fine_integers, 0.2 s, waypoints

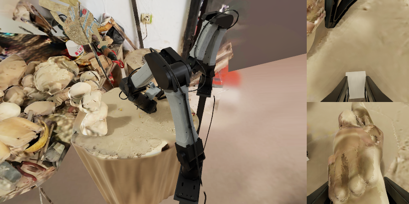R 235 -103 26, 68 40 -62, 51 -86 0, 58. L 232 7 14, -29 -56 -77, -89 45 1, 22. Camera 14 753 662, 22 -76 -61, -96 -28 1
23471,-10342,2602,-25417,-6879,-12359,5803,23207,711,1389,13242,-21393,4609,2239

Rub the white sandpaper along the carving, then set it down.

23505,-10395,2592,-25372,-6956,-12322,1759,23416,525,4446,13187,-21399,4543,0
